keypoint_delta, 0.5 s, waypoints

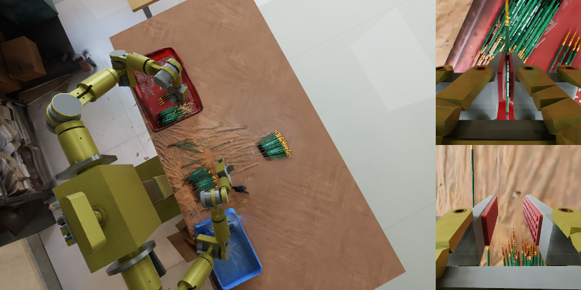R 31 1213 -3, 1 93 37, 41 34 -85, 28. L -210 1175 319, -11 98 -17, -84 0 55, 4. Camera 1287, 0 100 8, 100 0 0

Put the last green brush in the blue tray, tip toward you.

R479517594527509488571482507 L445511537493500516475500511
